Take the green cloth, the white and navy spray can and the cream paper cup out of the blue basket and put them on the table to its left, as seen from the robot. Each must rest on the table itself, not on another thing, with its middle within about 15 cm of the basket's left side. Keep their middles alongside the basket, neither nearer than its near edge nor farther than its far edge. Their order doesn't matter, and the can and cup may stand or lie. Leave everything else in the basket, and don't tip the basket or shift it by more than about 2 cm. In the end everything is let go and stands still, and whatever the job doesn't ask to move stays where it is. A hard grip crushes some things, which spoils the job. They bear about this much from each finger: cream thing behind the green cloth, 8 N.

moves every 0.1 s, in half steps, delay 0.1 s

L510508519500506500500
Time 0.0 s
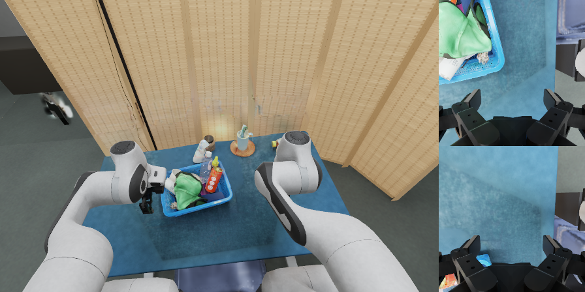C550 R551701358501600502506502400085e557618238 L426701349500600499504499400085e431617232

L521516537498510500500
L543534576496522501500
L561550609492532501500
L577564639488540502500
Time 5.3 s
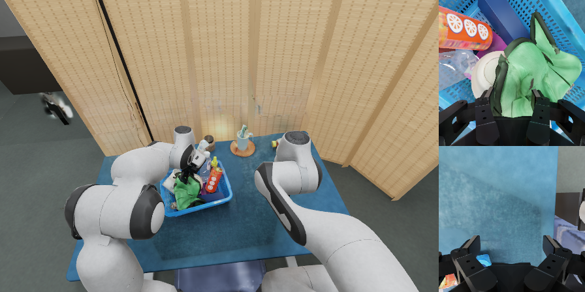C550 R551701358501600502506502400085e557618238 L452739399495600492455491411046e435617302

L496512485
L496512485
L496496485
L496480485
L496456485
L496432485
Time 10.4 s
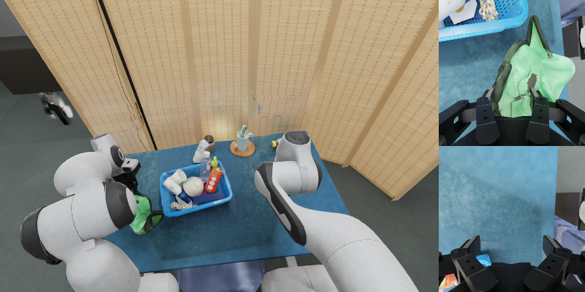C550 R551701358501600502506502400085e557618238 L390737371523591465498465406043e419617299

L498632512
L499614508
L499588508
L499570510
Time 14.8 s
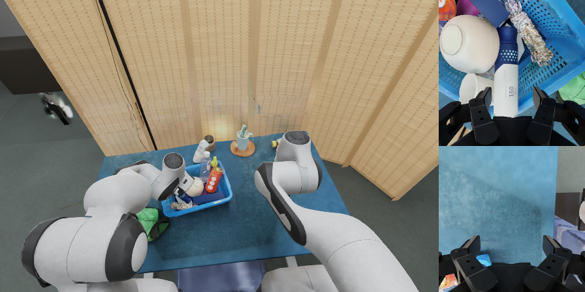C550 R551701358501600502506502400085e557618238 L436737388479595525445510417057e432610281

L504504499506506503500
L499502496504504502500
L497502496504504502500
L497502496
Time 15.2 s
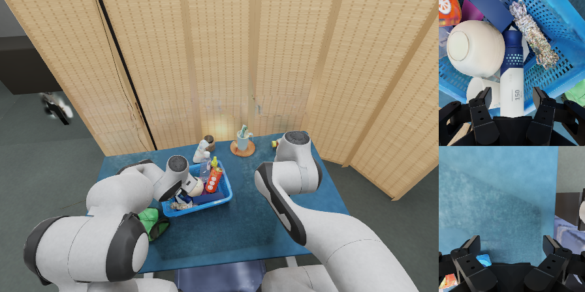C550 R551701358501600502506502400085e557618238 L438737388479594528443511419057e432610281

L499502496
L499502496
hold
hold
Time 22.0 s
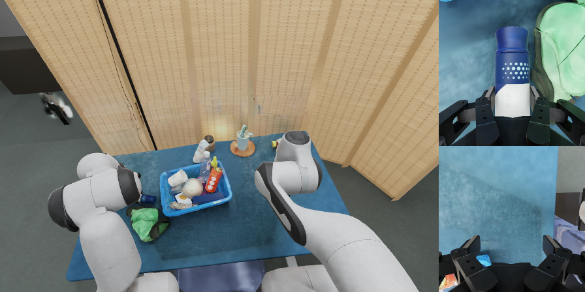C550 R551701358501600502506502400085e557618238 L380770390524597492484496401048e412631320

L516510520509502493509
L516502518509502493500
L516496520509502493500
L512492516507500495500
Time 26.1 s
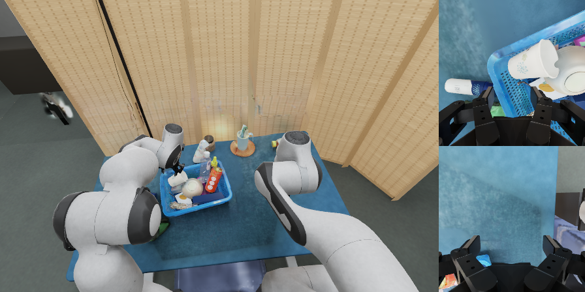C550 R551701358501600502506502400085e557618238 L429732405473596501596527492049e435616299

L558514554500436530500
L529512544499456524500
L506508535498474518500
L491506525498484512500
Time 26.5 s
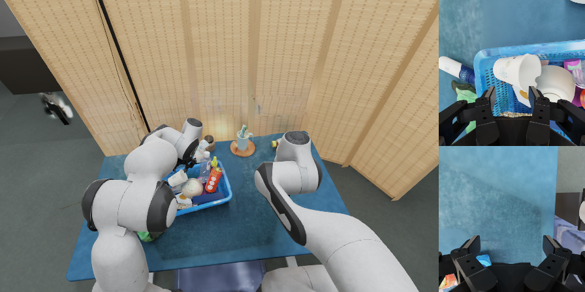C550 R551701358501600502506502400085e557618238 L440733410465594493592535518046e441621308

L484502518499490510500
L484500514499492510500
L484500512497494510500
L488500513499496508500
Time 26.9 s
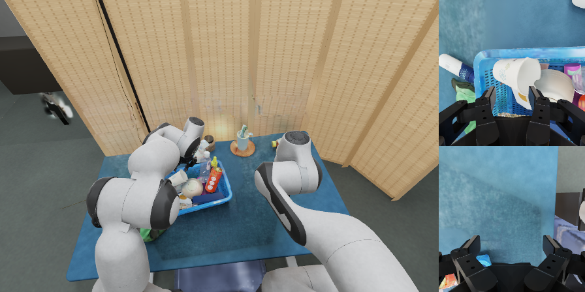C550 R551701358501600502506502400085e557618238 L440733411464593491590537522046e443623310

L491502511499498506500
L495502507
L498502504
hold
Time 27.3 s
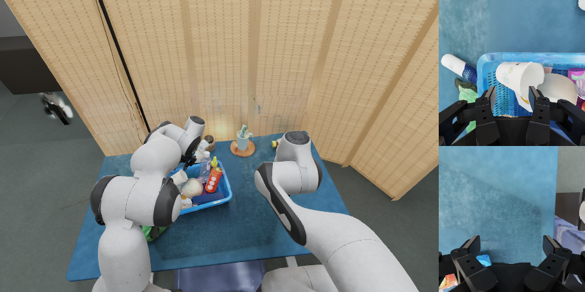C550 R551701358501600502506502400085e557618238 L438734412462592490589540523046e443624312

hold
L501496496
L501496496
L501496496
L501496496
L501498496
L501498496
L501498496
L495512493
L489528493
L483542492
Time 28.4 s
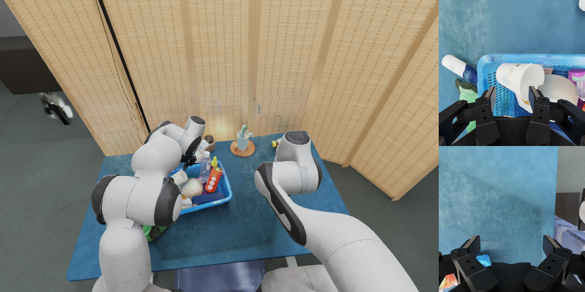C550 R551701358501600502506502400085e557618238 L438734413461592490589540523046e443624312

L479554493
L478562497
L480566501
L481564504
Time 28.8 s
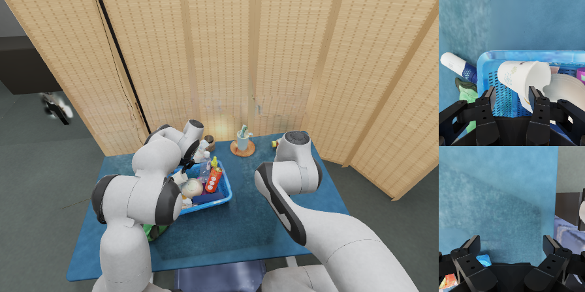C550 R551701358501600502506502400085e557618238 L435739410460591488588541522046e443625313

L481562504
L483552506
L487542506
L479522505505500495495
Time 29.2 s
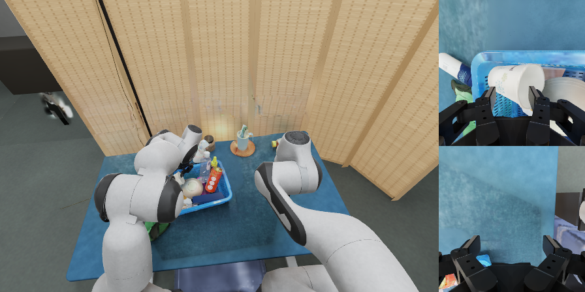C550 R551701358501600502506502400085e557618238 L433745409460591488588542522046e443626315

L471506502507500491495
L466500502507502489492
L466498498508502487495
L472496494506504487500
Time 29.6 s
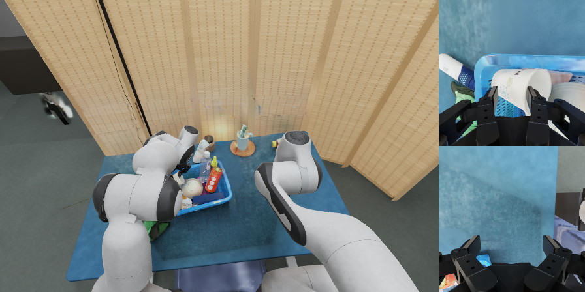C550 R551701358501600502506502400085e557618238 L429746410461591489588540524038e442626315

L485498492504504488500
L491500493504504488500
L493504493504504488500
L491506493504504486500
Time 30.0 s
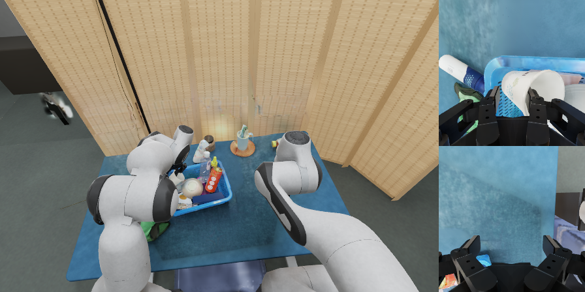C550 R551701358501600502506502400085e557618238 L425745409462592489589539524035e440625314

L487506492504504486500
L491506493504504486500
L497504494504504486500
L504506497504502488500
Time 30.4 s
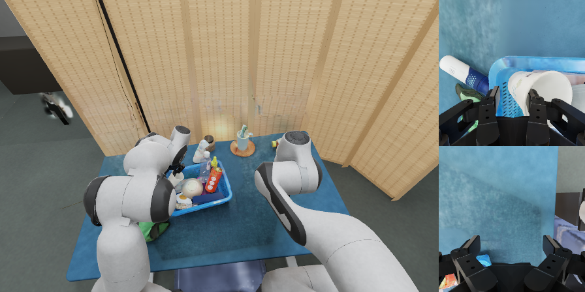C550 R551701358501600502506502400085e557618238 L423745409464593490589538524035e439624313

L506506497504502488500
L508506499504502488500
L508508499504502488500
L504506497503502490500
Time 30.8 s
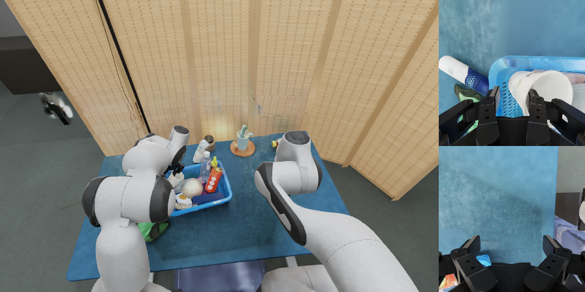C550 R551701358501600502506502400085e557618238 L423745409466593490590536524035e439624313

L502502496503502494500
hold
L504500499
L506500501
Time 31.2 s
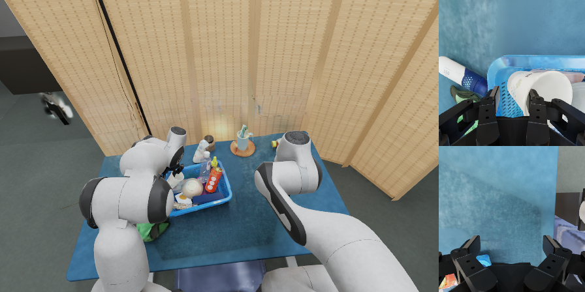C550 R551701358501600502506502400085e557618238 L423745408468595492592533524035e438623312

L504502502
L502502502
hold
hold
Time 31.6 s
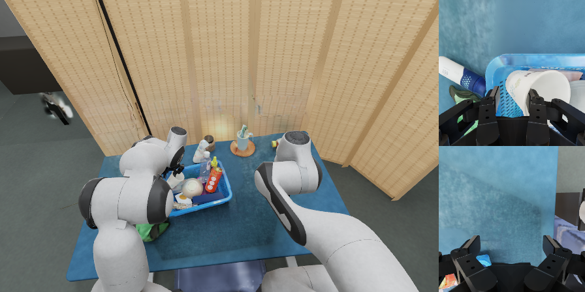C550 R551701358501600502506502400085e557618238 L423745408469595492592532523035e438623312

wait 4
L496502498500500498488
L495502495500500498488
L497502494500500498484
L501502492500500498493
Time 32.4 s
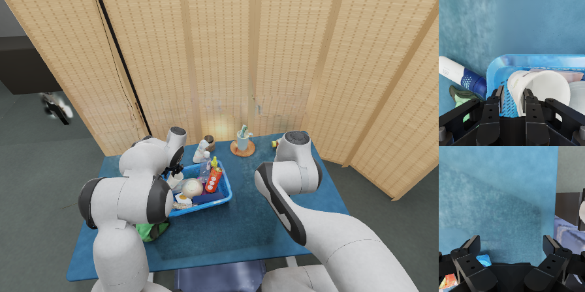C550 R551701358501600502506502400085e557618238 L423745408469595492592532524023e438623312

L507500493500500498485
L511498493500500498490
L511496495501500492493
L509494495504500486500
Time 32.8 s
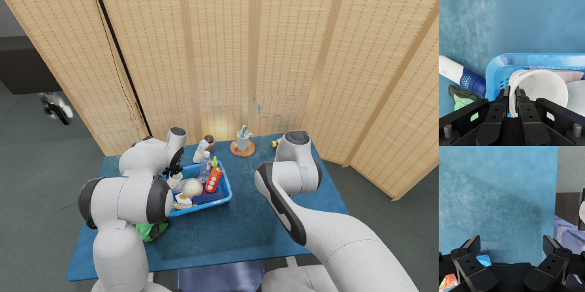C550 R551701358501600502506502400085e557618238 L423746408470595492592531524007e437623312

L505494493505502478500
L501494490508502473500
L500494488508502469500
L500494486508500469500
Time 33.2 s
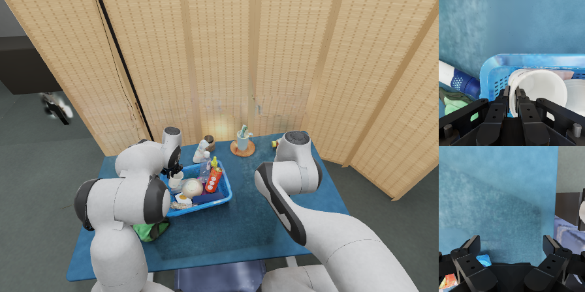C550 R551701358501600502506502400085e557618238 L424746408480598495595521525007e436622311

L498496484509502465500
L498496484511502463500
L496496483511502463500
L492494483511502463500
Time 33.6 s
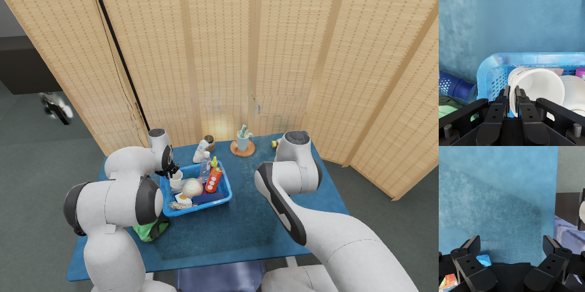C550 R551701358501600502506502400085e557618238 L424746408498600499597502526007e432620308

L490490483511502463500
L488488484511502463500
L486478486511502461500
L484470486511502459500
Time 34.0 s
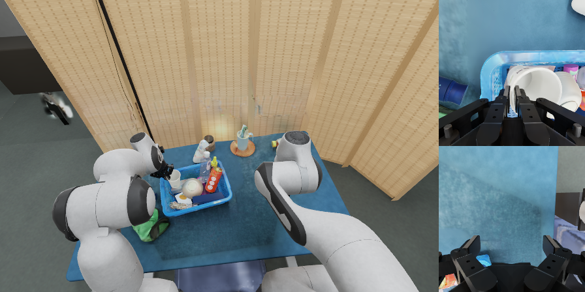C550 R551701358501600502506502400085e557618238 L421746407518598505595481526007e427619306

L482452484511504459500
L482438480509504459500
L482422480509506463500
L482410484507506465500
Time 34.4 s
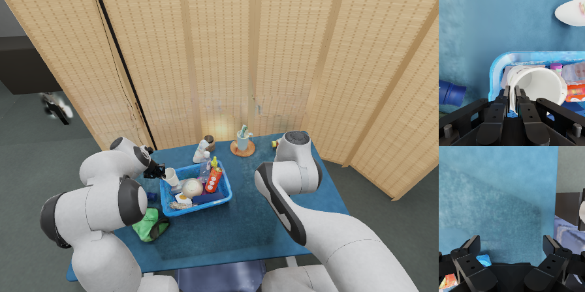C550 R551701358501600502506502400085e557618238 L416741405537592511589462525007e423618303

L485414488505506476500
L485422490502504484500
L495446493499504492500
L505468495499504494500
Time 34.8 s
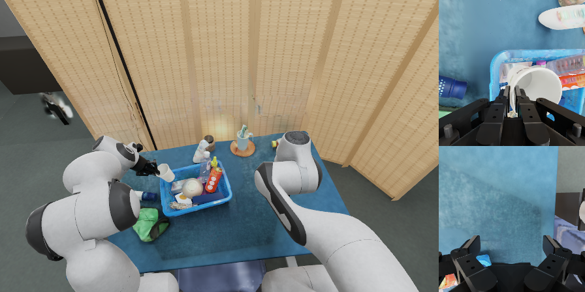C550 R551701358501600502506502400085e557618238 L412730404546588514585452523007e421616298

L507486493497504496500
L507494493497504496500
L507496493497504496500
L507496493497504496500
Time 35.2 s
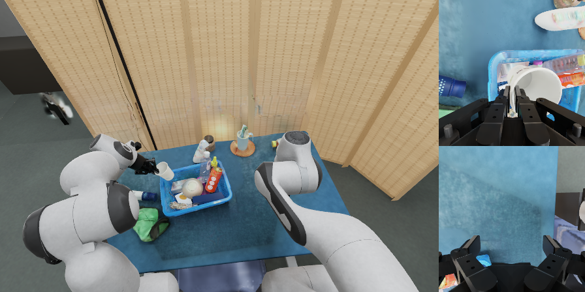C550 R551701358501600502506502400085e557618238 L412727404547587515584451522007e421615297

L505496495
L502496498
L502496502
L502498502
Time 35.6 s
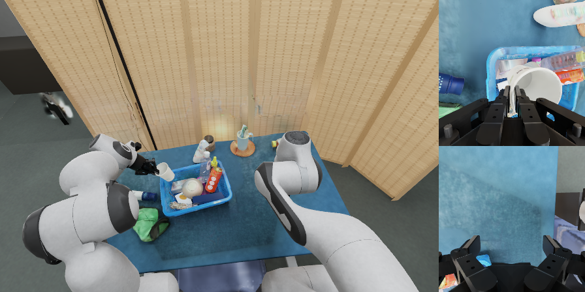C550 R551701358501600502506502400085e557618238 L413727403548587513584450522007e421615297

hold
hold
hold
hold
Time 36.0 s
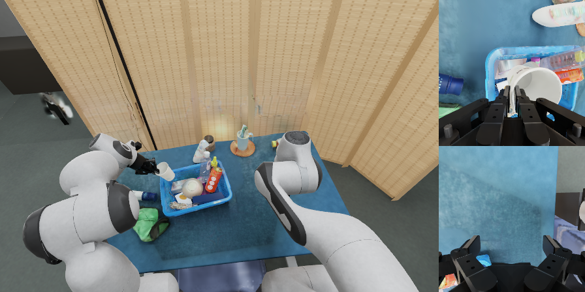C550 R551701358501600502506502400085e557618238 L413726403549587513584450521007e421615297

hold
L477502503498500502500
L457502507498500504500
L422504512497500508500
L393506516496502514500
L375512518494502515500
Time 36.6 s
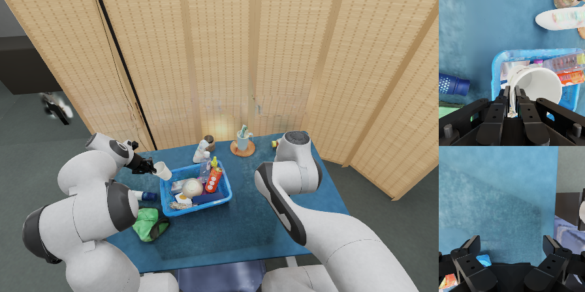C550 R551701358501600502506502400085e557618238 L407726404547587513584451522007e420616298

L368518519494502515500
L391548520491502519500
L413578519489502525500
L454606516488504527500
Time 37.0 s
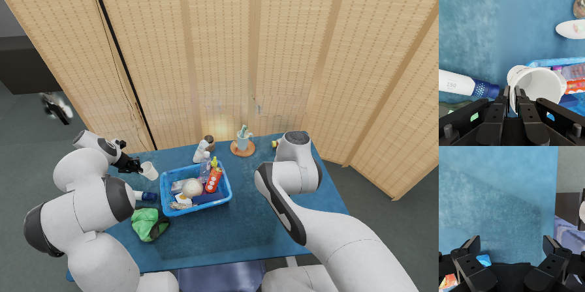C550 R551701358501600502506502400085e557618238 L390728405540591512588458523007e417619303

L480624518490502529500
L496620518492500527500
L504608515495498526500
L505588511497496524500
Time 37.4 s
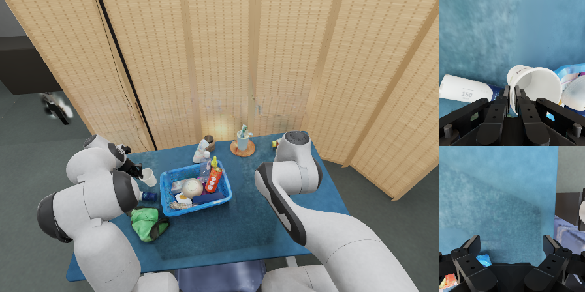C550 R551701358501600502506502400085e557618238 L387744407531595506592468522007e416624311

L501570506497496522500
L498550504498496518500
L496534503498496514500
L494522503501496510500
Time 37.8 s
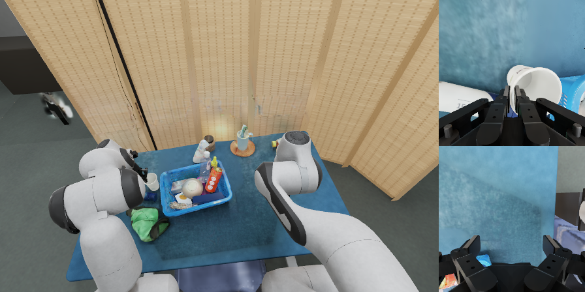C550 R551701358501600502506502400085e557618238 L388754407524597504594475523007e417627316

L492516501501496508500
L492510501501496508519
L494510501501496510519
L494508501501496510516
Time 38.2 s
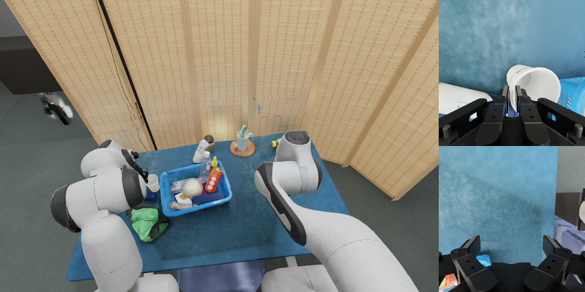C550 R551701358501600502506502400085e557618238 L388756408523597504594476523015e417628317

L494508501501496508507
L496508501501496508500
L496508501501496508500
L498508500501496506500
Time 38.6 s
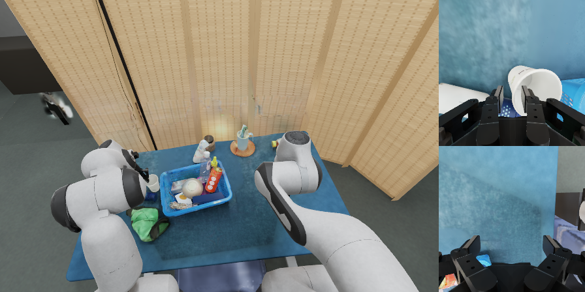C550 R551701358501600502506502400085e557618238 L387756408521598504595478523026e417628317

L502504500
hold
hold
hold
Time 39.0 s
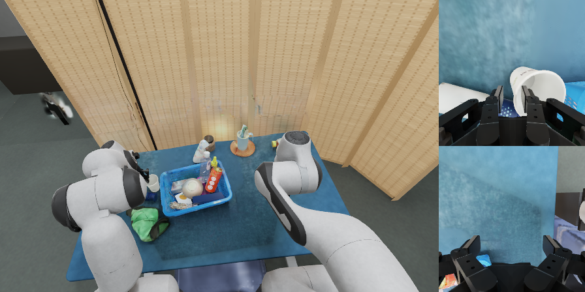C550 R551701358501600502506502400085e557618238 L387757408519598505595480524026e418628317

L496480499
L492462497
L487436494
L483414492
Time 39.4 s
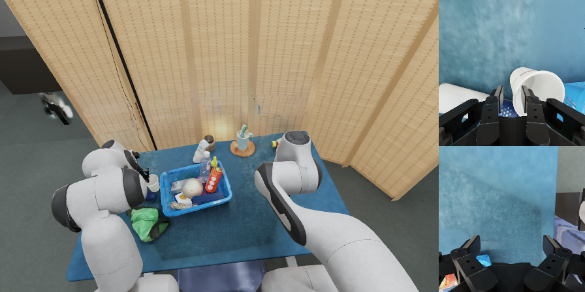C550 R551701358501600502506502400085e557618238 L387756408518598505595481524026e418627317

L480392479499500496520
L478380467497500496520
L476370454497500496540
L475366446497500496534
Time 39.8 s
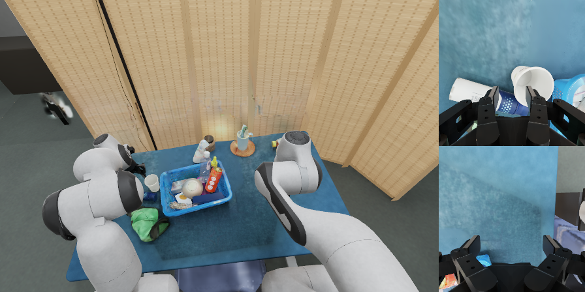C550 R551701358501600502506502400085e557618238 L384743408517598507595482524043e418623310

L481386447497502496538
L488406450497502496529
L497442459495500495520
L504470468495500493511
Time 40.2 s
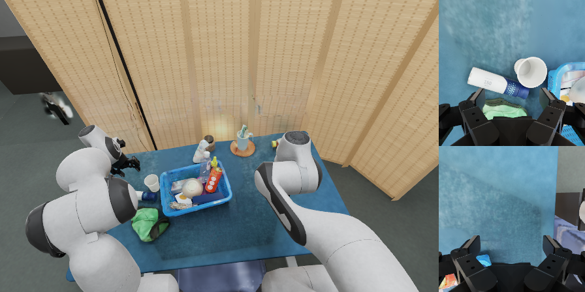C550 R551701358501600502506502400085e557618238 L380727403517598507595482524078e419618301

L507488475495500493500
L507496479495502495500
L505496480495502495500
L504494482497502496500
